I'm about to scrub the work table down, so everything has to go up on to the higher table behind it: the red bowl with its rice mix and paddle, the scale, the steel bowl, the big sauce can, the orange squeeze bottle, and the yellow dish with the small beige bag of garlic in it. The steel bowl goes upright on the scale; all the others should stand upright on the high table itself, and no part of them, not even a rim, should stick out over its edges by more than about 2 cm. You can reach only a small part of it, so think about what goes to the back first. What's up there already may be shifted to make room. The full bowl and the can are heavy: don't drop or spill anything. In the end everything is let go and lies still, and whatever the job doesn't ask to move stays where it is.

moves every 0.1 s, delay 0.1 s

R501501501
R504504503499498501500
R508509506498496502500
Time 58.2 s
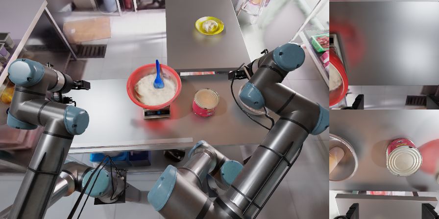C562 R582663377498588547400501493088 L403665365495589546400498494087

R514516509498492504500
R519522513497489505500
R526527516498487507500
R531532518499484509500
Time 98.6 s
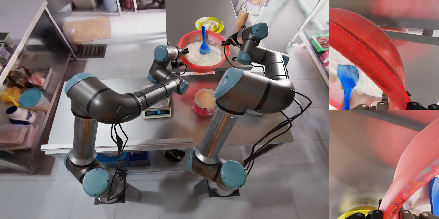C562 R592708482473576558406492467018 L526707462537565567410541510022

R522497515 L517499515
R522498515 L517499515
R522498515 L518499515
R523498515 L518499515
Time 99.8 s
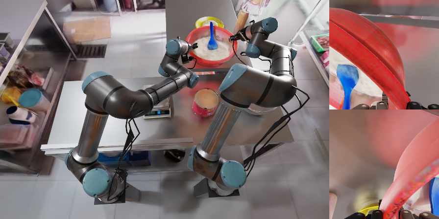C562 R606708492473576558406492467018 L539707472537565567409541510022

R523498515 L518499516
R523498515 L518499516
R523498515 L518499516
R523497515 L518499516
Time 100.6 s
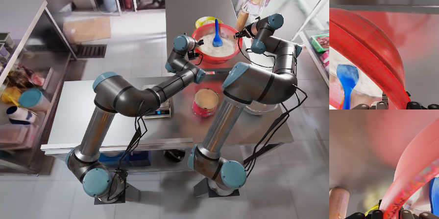C562 R615708499473576558406492467018 L548708479537565567409541510022

R523498515 L518500516
R523498515 L518500516
R523498515 L518500516
R523498515 L518500516
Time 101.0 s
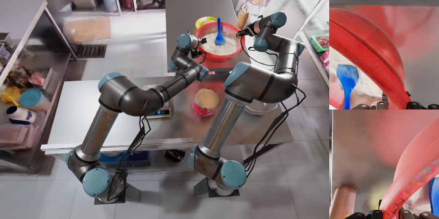C562 R621709503473576558406492467018 L554708483537565567409541510022

R522498514 L517499515
R522498514 L517500515
R523499514 L518500515
R523499514 L518500515
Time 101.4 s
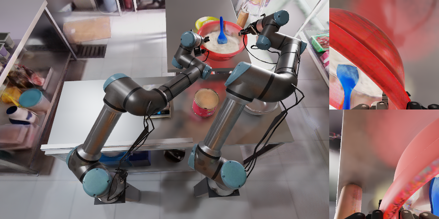C562 R625709507473576558406492467018 L558708487537565567409541510022

R523499513 L518501515
R521499513 L517500514
R518499510 L513500512
R516500509 L511502511
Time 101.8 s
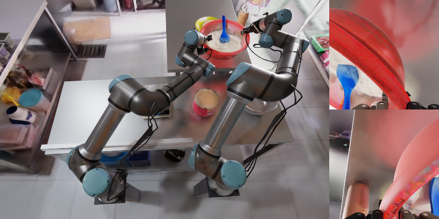C562 R630709510473576558406492467018 L563709490537565567409541510022

R514501508 L510503510
R514502508 L509504509
R513503508 L508504509
R512503507 L507504508
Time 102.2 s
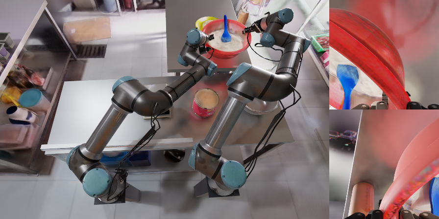C562 R632710512473576558406492467018 L565710492537565567409541510022

R511503506 L507504507
R509503504 L504505506
R507504503 L503505504
R505504501 L501506503
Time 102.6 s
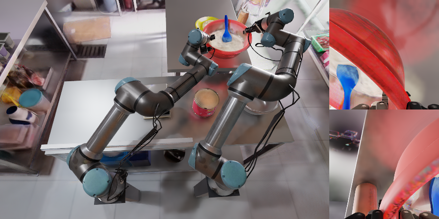C562 R634712514473576558406492467018 L567711493537565567409541510022

R504504501 L499506502
R503504500 L499505502
R503504500 L498505501
R503505500 L498505501
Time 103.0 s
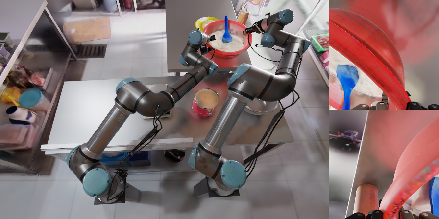C562 R634713514473576559406492467018 L567712494537565567409541510022

R503504500 L498505501
R503503500 L498504501
R503503500 L498504501
R503502500 L498504501
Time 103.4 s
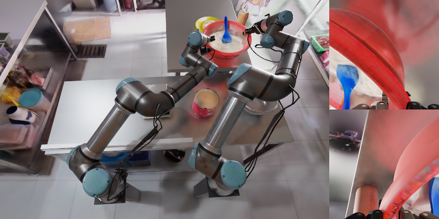C562 R634714514473576559406492467018 L567714494537565567409541510022

R503502500 L498504501
R503502500 L498504501
R503503499 L498504501
R503503499 L498504501
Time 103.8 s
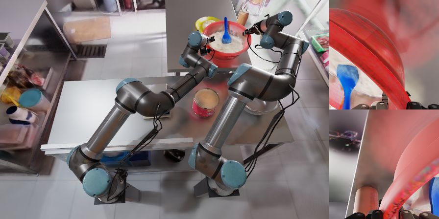C562 R634715514473576559406492467018 L567714494537565567410541510022

R503502499 L498503501
R503502500 L498503501
R503502499 L498504501
R503502499 L498505501
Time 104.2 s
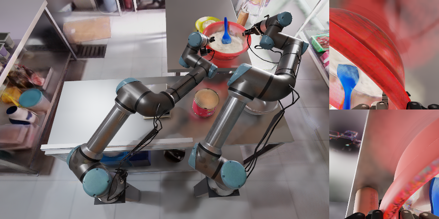C562 R634716514473576559406493467018 L568715494537564567410542510022

R503502499 L498505501
R503502499 L498505501
R503502499 L498505501
R502501499 L498504501
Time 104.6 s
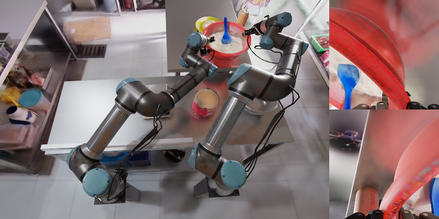C562 R635716514473576559406493467018 L568715494537564567410542510022

R502501499 L498504501
R502501499 L498504501
R502501499 L498504501
R502501499 L498504501
R502501499 L498504501
R502501499 L498504501499500501526
R502501499 L498504501499500501526
R502501499 L498504501499500501526
R502501499 L498505500499500500526
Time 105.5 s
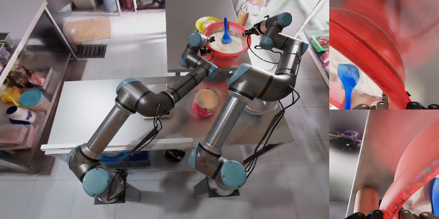C562 R635716514473576559406493467018 L568715494537564567410542510024

R502501499 L498504500500500500525
L498502500500500500508
L498501501
hold
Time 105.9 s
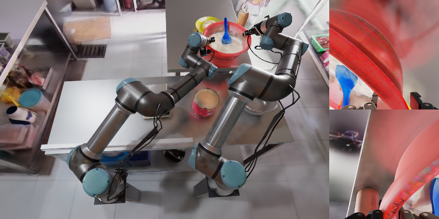C562 R635716514473576559406493467018 L567716494537565567409541510048

L499498501
hold
L500498500
L501498500
hold
L498494496
L496491492
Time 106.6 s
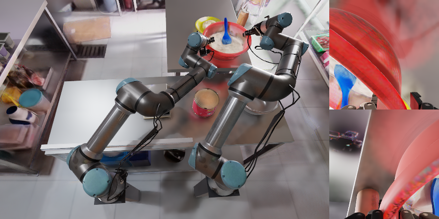C562 R635717514473576559406493467018 L567716494537565567409541510048

L495489490
L494487488
L494486486
L493485485
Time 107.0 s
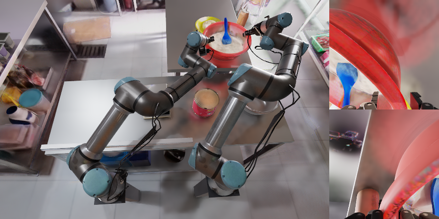C562 R635717514473576559406493467018 L566713492537565567409541510048

L493484484
L492484484
L494488487
R501499501 L494488488500501500539
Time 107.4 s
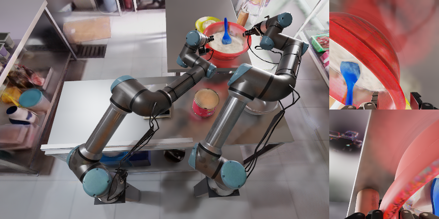C562 R635717514473576559406493467018 L564709489537565567409541510048

L494487488500501500539
R502499501 L493486487500500500539
R503500501 L493485485500500500539
R503500501 L493484485500500500530
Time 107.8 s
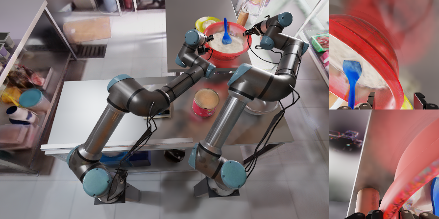C562 R635716514473576559406493467018 L562705486537565567409541510073

R503500501 L493486486500500500515
R504501501 L493486487
R505501501 L494487487
R506501501 L494487488
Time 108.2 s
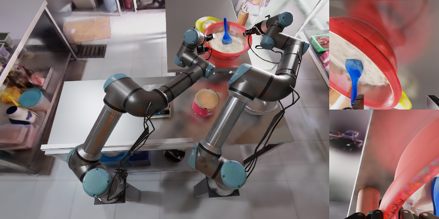C562 R636716514473576559406493467018 L560701483537564567410541510088

R506501501 L494488488
R506501501 L495489489
R505501501 L495490490
R505501501 L496491490
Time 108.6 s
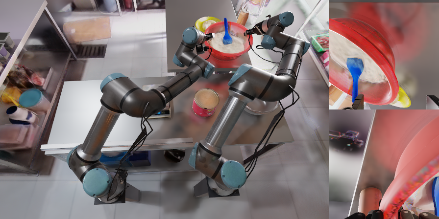C562 R637716515473576559406493467018 L558698480537564567410541510088

R505501501 L496492491
R504501501 L497493492
R505501501 L498496494
R506502502 L499498496
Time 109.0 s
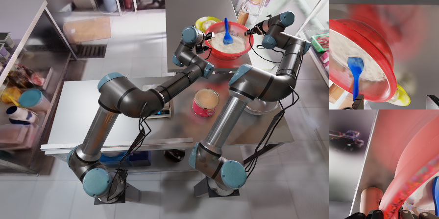C562 R638716515473576559406493467018 L557696479537564567410541510088

R507502502 L500500497
R508502502 L500501498
R508501502 L501501498
R507501501 L501501499
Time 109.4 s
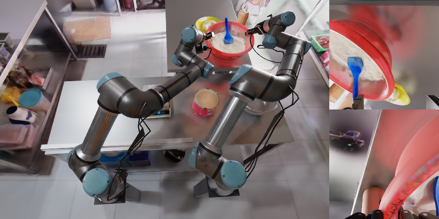C562 R640716515473576559406493467017 L557695478537564567410541510088

R506501501
R506501501
R505501501
R505501501
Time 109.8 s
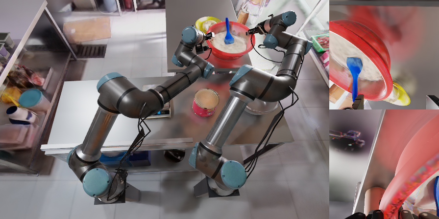C562 R641716516473576559406493467017 L557695478537565567410541510088

R504502501
R504502501
R505502501
R505502501
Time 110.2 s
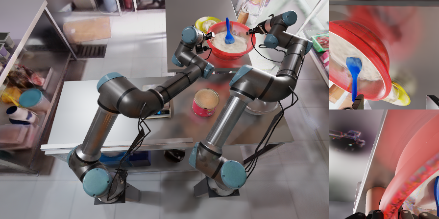C562 R642716516473576559406493467017 L557695478537565567410541510088

R505501501
R505501501
R505501501
R505502501
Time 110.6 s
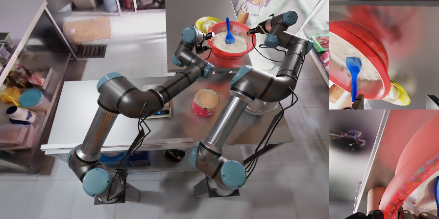C562 R643716516473576559406493467017 L557695478537564567410541510088

R504502500
R503502500
R502502500
R502502500
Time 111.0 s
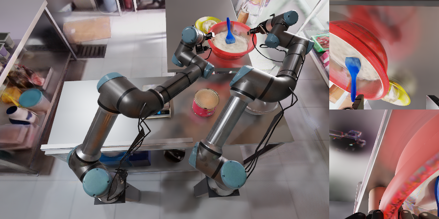C562 R644716517473576559406493467017 L557695478537565567410541510088

R501502500
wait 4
R500500500499501500532
R500500500499501500532
R500500500500501500532
R499499500500500500532
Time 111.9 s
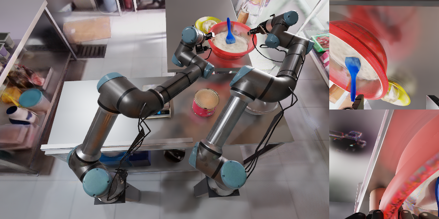C562 R644716517474577559406493467021 L557695478537565567409541510088

R499499500500500500524
R498500500500500500508
hold
hold
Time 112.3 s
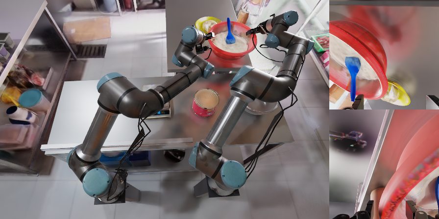C562 R644716517474577559406493467049 L557695478537565567409541510088

hold
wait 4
R503494495
R505487491
R506476483
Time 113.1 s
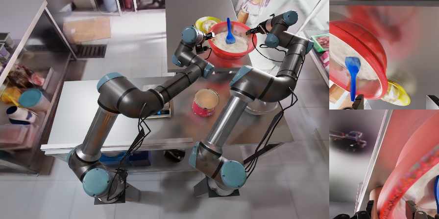C562 R644715516474576559406493467048 L557695478537565567409541510088

R507466475
R502455465500500500540
R497446457500500500540
R492441451500500500540
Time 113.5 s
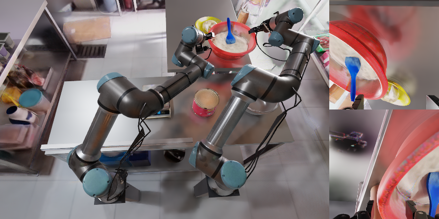C562 R645708511474576559406493468048 L557695478537565567409541510088

R488438448500500500540
R486437446500500500528
R484437445500500501512
R483436444
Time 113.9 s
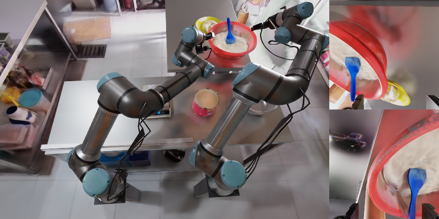C562 R642691497474576559406493468088 L557695478537565567409541510088

R483436444
R487452457
R491468470
R495482483
